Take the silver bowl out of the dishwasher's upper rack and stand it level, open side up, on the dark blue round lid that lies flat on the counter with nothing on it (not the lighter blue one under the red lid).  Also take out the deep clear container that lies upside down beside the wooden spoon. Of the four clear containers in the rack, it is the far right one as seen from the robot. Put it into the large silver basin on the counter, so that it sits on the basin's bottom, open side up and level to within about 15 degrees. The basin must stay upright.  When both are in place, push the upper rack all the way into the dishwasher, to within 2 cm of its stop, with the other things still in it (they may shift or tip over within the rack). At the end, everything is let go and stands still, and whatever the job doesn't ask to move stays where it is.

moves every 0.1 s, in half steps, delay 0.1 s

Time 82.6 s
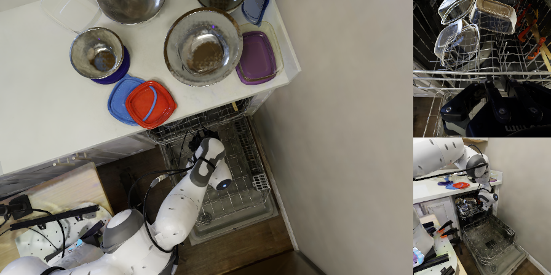C584 R493810294472566570593499538022e458678195

R479496582508510506500
R481496576508510506500
R484496569507510504500
R489496557505510505500
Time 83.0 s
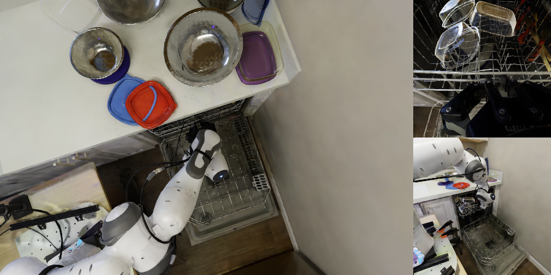C584 R490810304471563572593500538022e456682199

R490498555505510505500
R491498550505510505500
R492498548505508503500
R494498539503508503500
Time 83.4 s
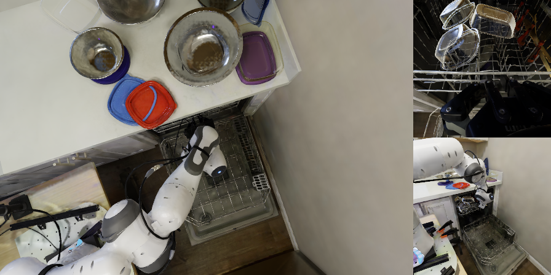C584 R488810309471561573593499538022e455685201

R495498536503510503500
R495498535503510503500
R495498536503510503500
R494498537503510503500
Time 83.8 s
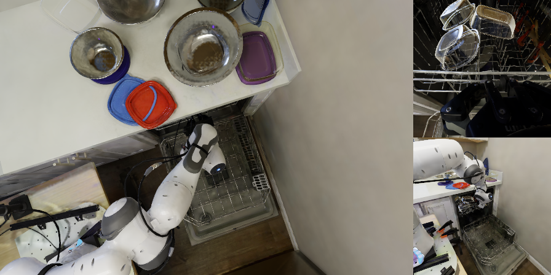C584 R487810312470560574593499538022e454686202

R495498536503510503500
R496498532503510503500
R499498527501510504500
R500498523501510504500
